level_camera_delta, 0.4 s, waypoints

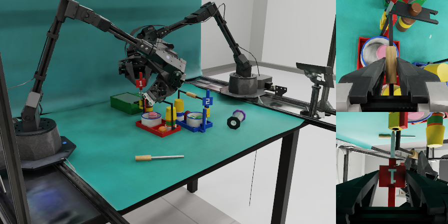R -102 307 1148, 17 55 -82, 98 3 22, 35. L -38 346 1073, -35 67 66, 69 -30 66, 13. Camera 463, 0 35 94, 100 0 0

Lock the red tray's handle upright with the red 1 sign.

R502509502500500498490 L500500500500500500487
